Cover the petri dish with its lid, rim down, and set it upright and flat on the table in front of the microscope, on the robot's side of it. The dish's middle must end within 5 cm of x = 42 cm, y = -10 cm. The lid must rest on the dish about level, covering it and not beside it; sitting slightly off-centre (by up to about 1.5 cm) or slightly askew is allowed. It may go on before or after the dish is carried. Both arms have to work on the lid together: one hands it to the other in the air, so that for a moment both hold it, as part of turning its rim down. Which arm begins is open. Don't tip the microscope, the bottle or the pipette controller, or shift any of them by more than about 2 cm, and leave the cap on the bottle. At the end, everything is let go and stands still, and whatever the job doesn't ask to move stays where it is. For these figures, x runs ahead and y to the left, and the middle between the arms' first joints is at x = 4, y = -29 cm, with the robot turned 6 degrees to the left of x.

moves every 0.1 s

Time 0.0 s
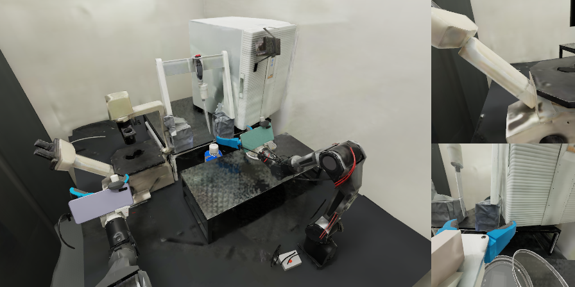C536 R515640466447501585585501553157 L396644390442499581581514557157

R505494504499502499500
R511488507497503498500
R527475512492507495500
R543460516488511493500
R557464507481513490500
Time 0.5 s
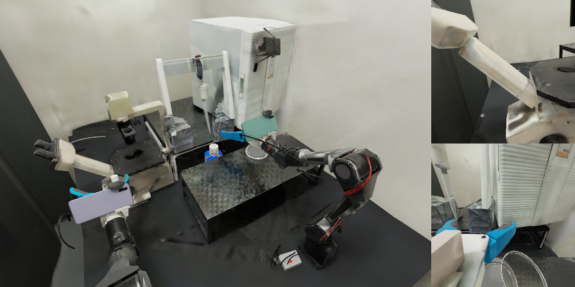C536 R523634470454514588589501546157 L396644390442499581581514557157

R565476495475514488500
R567500476469513487500
R565516462466511487500
R557528451466509488500
R549531445467507489500
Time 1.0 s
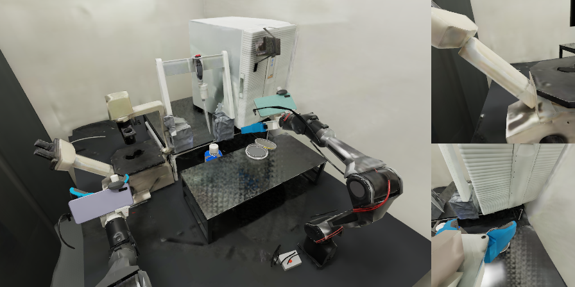C536 R547635459474556579595502531157 L396644390442499581581514557157

R536524453474505492500
R527516464481503494500
R515507480490501497500
R507503491496501498500
R503501497
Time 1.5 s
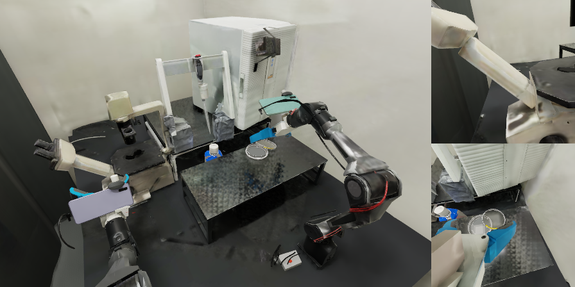C536 R555640448480572566596502527157 L396644390442499581581514557157

R502500499
R502500499
R502500499
R502500499
hold
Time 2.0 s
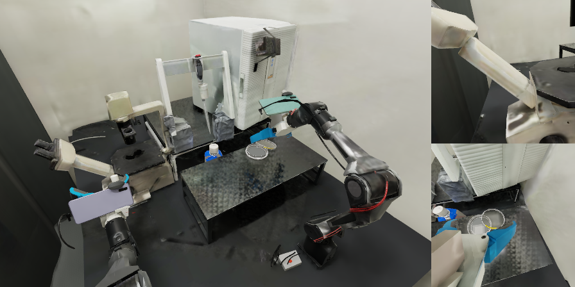C536 R556640448481572566596501526157 L396644390442499581581514557157

hold
hold
hold
R501503506498501502490 L500490498503499496500
R502508511497503504490 L499479496506499493500
R504518520494505508475 L502455492515499482500
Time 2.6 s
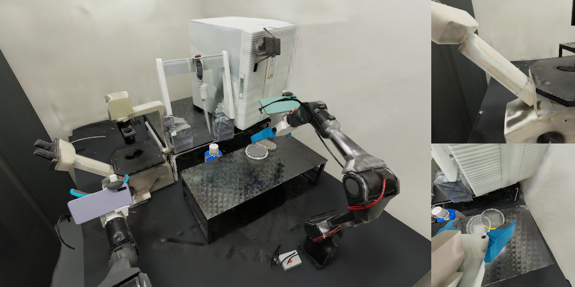C536 R557642449481574565597504524142 L397644389442502581581509558157

R505527527492507510480 L504430488523498474500
R502528526494506509485 L513421488528500465494
R499527520497505507494 L522423490529503461494
R498521512499503504493 L535440496526508457493
R499520506 L545453502522512455500
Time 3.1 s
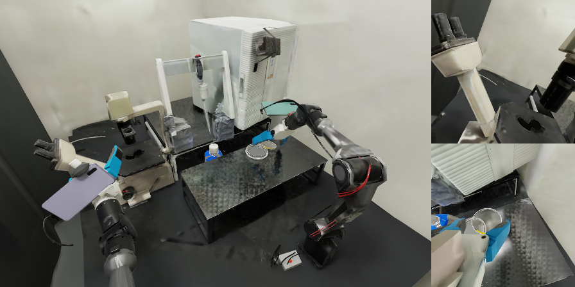C536 R557652456479577560598513517119 L403616386443502582572452550149

R499514504500501502488 L556465509518516453495
R499509503500500502490 L564472514516519453500
R499504503501500501483 L574477518513521453500
R500503503501501501487 L581481520510523453500
R501503502500501501486 L587485520506524453495
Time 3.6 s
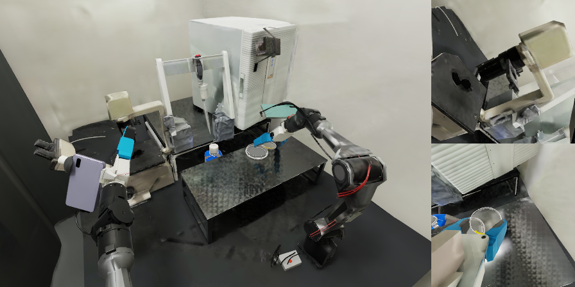C536 R557654457478576561597514517098 L428607392471514595535410525144

R500504501500501501490 L591488520503525453495
R501498500499500501490 L593493519498526454495
R501492500499500501491 L594499519495527454500
R501479500 L595502517491527455500
R502468502 L595503514488528455500
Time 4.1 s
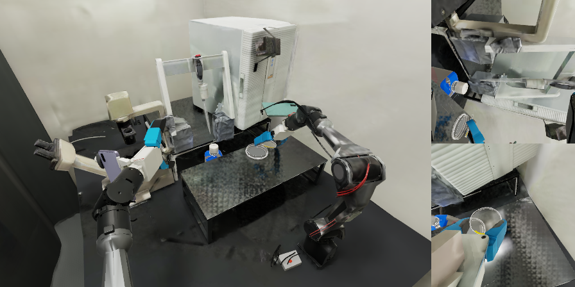C536 R557651457478577560597515517097 L462607400515524596484405527139

R502468503 L592504510485528456494
R503474502 L589504506483528457494
R503487501 L582504502481526460495
R503495500 L576504499480526462500
R503499500 L558501497484520470500
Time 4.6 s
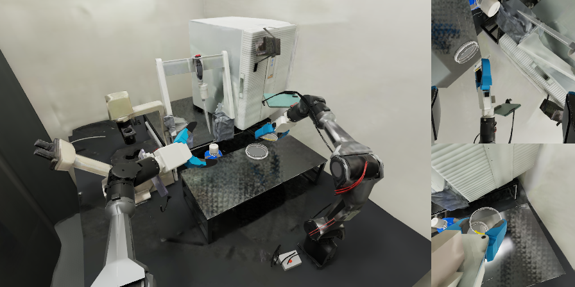C536 R557644458477576561597515518097 L492613405559526576453434559131

R502499500 L542498496488515477500
R502498501 L525494496494509486500
R501498501 L514490496498505492500
R501498501 L508489496500503495500
L507489496501502497500
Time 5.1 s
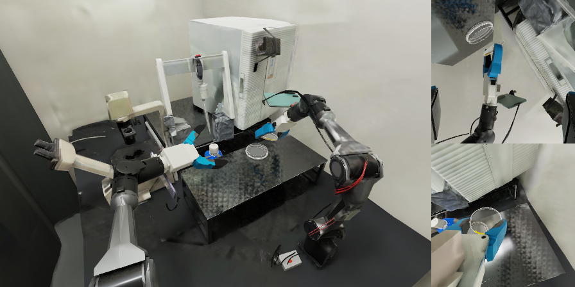C536 R557643458477576561597515517097 L499615405568523569450445567131

L506490496501502497500
L506491497501502497500
L505492497500502498500
L504494497
L502498498
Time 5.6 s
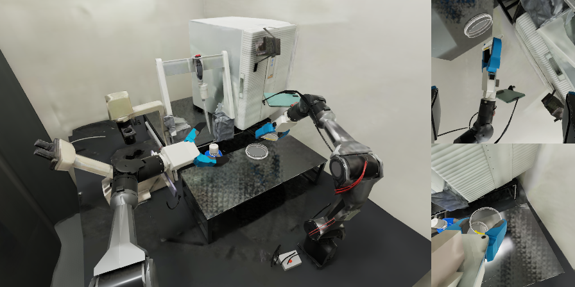C536 R557643458478576561597515517097 L500612405570521569450446568131

hold
L500502500
L500502500
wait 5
R492496495501500503490
R484491490502499506490
R465481478503498514490
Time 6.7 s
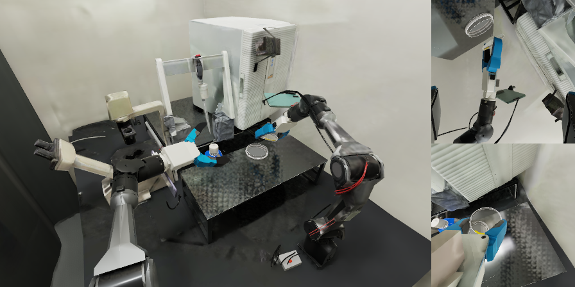C536 R556643456476576560597518517097 L500612404570521568450446568131

R447470467505496521490
R435461458506495527490
R431457452506495530490
R433455448504495532490
R436455445502495534490
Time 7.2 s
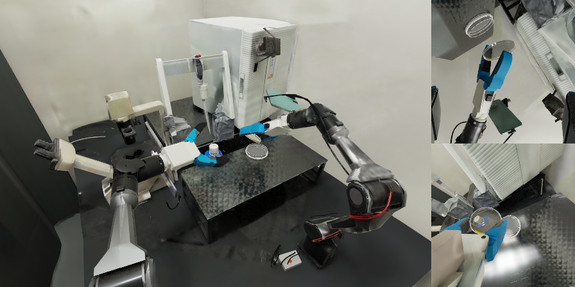C536 R532629438448559562584549524097 L500612404570521568450446568131

R440455441499495536490
R444455438496495538490
R450458439493495538490
R456460441492494538490
R462472452493494530490
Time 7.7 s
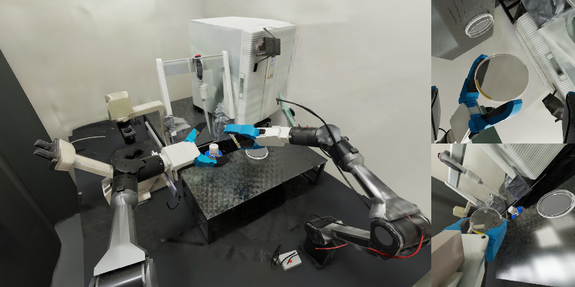C536 R511615414422532554550583524097 L500612404570521568450446568131

R467482462494494521490
R473492475496495512490
R477499483498495507490
R485501491500497504490 L500500500500500500495
R490502496 L500500500500500500495
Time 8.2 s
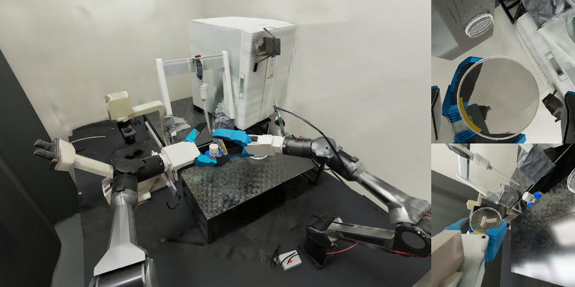C536 R501613403414523545537590524097 L500612404570521568450446568128

R495501499 L500500500500500500473
R497500501 L500500500500500500475
R499502502 L500500500500500500473
R500503502 L499500501501500500484
R499503501 L499500501501500499491
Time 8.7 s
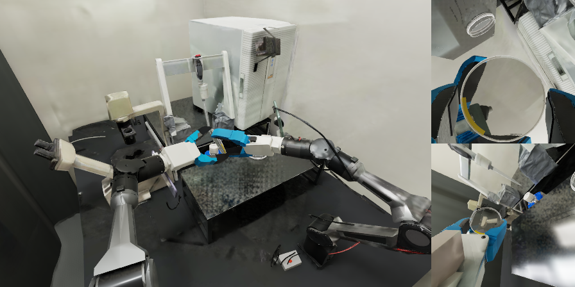C536 R500612403414522546536590525097 L501612404570522568451447569097

R499503501 L499500501500500499491
R499502501 L499499501500500500491
hold
L499498501
L500497500
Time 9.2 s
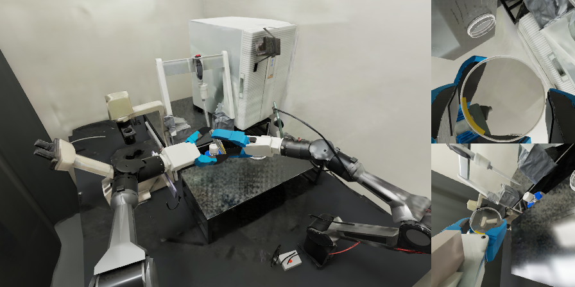C536 R500613404414522546536590525097 L501613404571522567451447569097

L500498500
L500498500
L499498500
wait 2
R500500499499500500514
hold
R500500499500499500496
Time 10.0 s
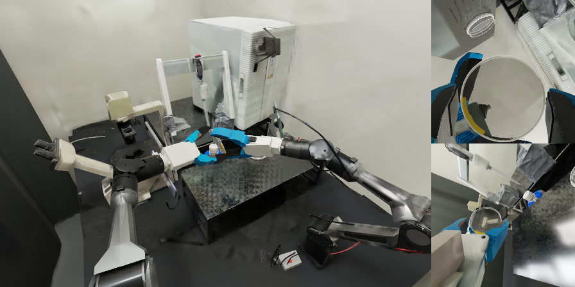C536 R499613404414521546534591522106 L501613404571522568451446569097

R501500500502499499489
R500501499502499498495
hold
hold
hold
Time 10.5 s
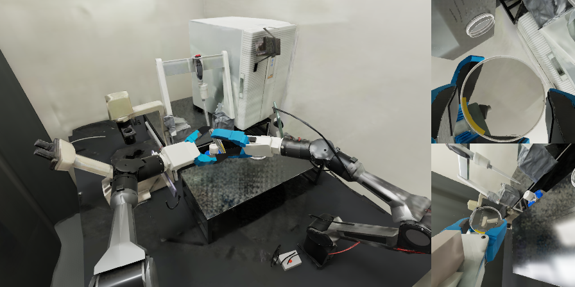C536 R499613403414522546535591523098 L501612404570522568451446569097

R502499501501500500517
R503499501501500500517
R511497506501503499515
R518495509500505499508
R523501516502504492500 L496502498502499503490
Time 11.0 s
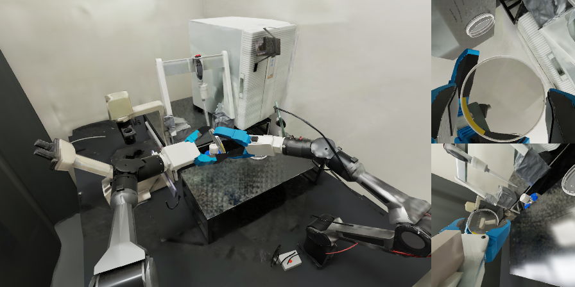C536 R503614406416524549539590522122 L501613404570522568451446569097

R525507521506503485500 L492504496503498507490
R525523527509499474500 L479510489508496519490
R526539533510497465500 L465514484511494530490
R535552541509496459500 L449523480513493540490
R543554545508496456500 L439529479513492546490
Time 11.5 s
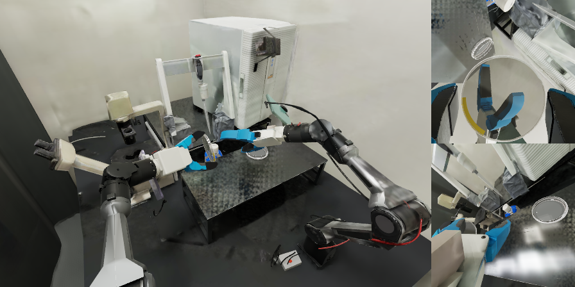C536 R514626419430550551569564533122 L490616398559534573468426560097

R554550547507497456500 L430535478510492549490
R561546548506498457500 L425539478508492549490
R566538546505498459500 L422541476504494548490
R568532544503498461500 L420541474501495547490
R557522534502499469500 L419541472497496545490
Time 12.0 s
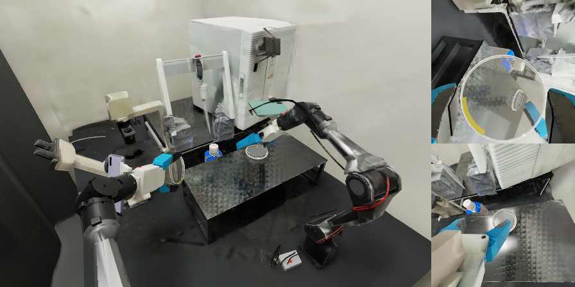C536 R537644438465578552591516538122 L463630386525555579517417553097

R545514525501500477500 L419540470495496544490
R527507513501500487500 L419539467492497542490
R514502506501500494500 L420537465490498541490
R506500501 L421536462487500538490
R504499501 L422534459485501537490
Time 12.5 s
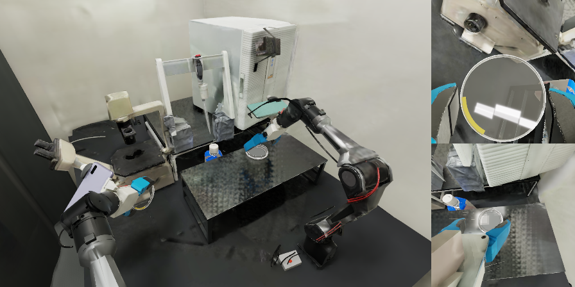C536 R545647442476581553592503538122 L435646372492570571554444562097

R503499501 L423533455482503535490
R503499500 L425533453480503534490
R503499500 L429531452479505532490
R503499500 L433529452478505529490
R502499500 L447521461482505523490
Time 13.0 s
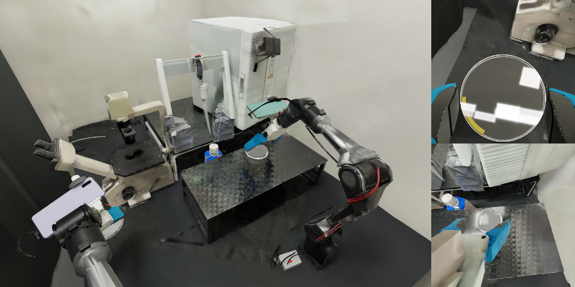C536 R546647443476582553592502539122 L410660354466579551572487568097

L459514471486504518490
L474508485492503511490
L483503493495502507490
L489500498498502505490
L491500500498502504490
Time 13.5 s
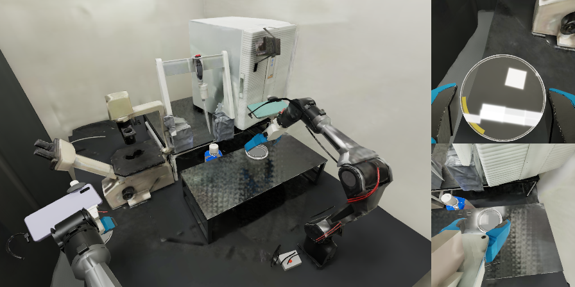C536 R546647442476582553592502539122 L404663348460580546574499567097

L491500501498501504490
L491500500499501504490
L492499500499501503490
L495499501
hold
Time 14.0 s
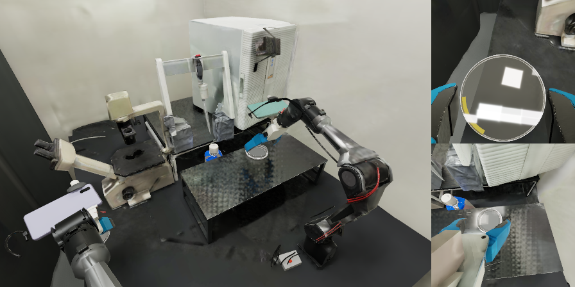C536 R546647442476582553592502539122 L402663348459579545575502566097

hold
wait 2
R499504503
R498508506
R497518510
R496526513
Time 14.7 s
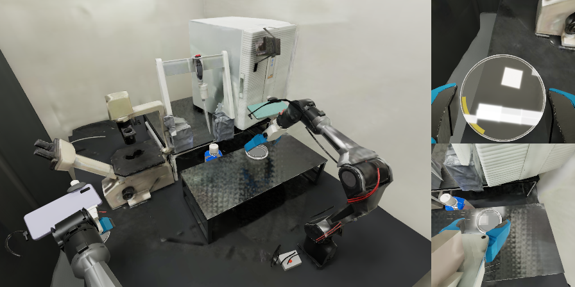C536 R546648444476581553592501539122 L402663348459579545575502566097

R496529512
R496527509
R497519506500500500487
R496513504500500500487
R496509503500500500481
